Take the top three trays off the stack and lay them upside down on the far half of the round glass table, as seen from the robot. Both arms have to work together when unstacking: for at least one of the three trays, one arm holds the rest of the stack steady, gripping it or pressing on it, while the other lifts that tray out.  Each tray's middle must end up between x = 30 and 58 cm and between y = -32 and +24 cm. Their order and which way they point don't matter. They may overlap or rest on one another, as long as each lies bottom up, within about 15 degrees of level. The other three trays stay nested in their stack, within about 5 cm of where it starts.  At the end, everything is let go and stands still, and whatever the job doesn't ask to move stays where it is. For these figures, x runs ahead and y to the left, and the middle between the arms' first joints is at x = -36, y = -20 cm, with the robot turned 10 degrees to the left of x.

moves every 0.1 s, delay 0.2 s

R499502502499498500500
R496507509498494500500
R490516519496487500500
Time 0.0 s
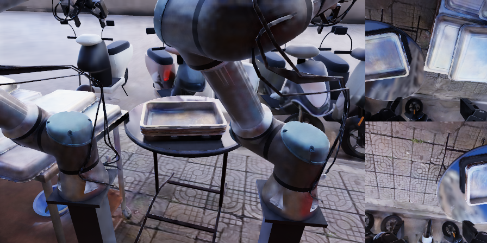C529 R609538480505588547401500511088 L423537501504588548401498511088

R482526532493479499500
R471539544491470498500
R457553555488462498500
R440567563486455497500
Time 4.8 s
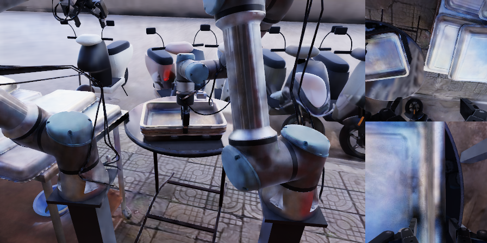C529 R508644497499599485507485401053 L423537501504588548401498511088

R501500498500500500460
hold
R501497498499500500460
R501495498499500500464
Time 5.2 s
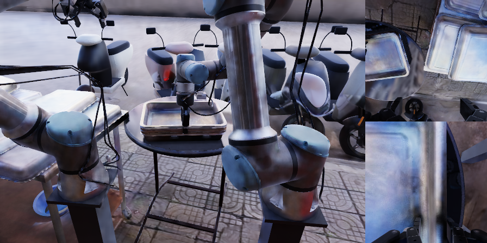C529 R508645497499599485507485401036 L423537501504588548401498511088

R501490498500500500464
R501485499500500500464
R500480501504500500490
R500477503507500500490
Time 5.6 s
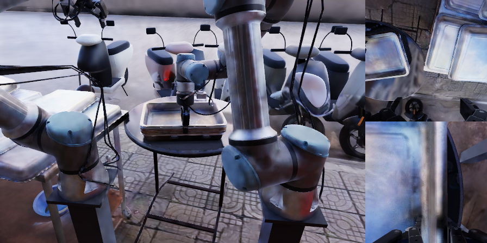C529 R509643496499599484507484401036 L423537501504588548401498511088

R500475504512500501466
R500475503515500501468
R500475503519501501470
R500475504522501501473
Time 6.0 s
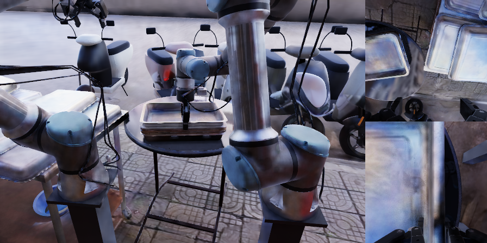C529 R509638497499600491507491401028 L423537501504588548401498511088

R500475505525501502475
R500475505527501502477
R500474507529501502480
R500474507529501502481
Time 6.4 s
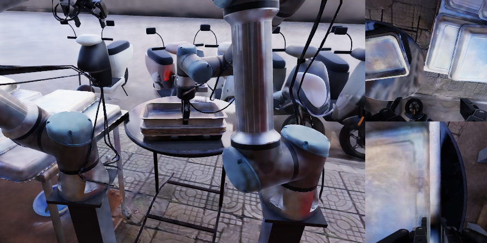C529 R509633498498600507507507400020 L423537501504588548401498511088

R500474508529500502484
R500474508529500502485
R500473508526500502486
R500473507524501502486
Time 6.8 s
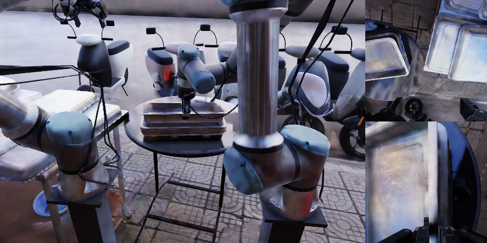C529 R509627500497595530506530405015 L423537501504588548401498511088

R500473505519501501490
R500473504514501501490
R500473503509500501490
R500474502506500501490
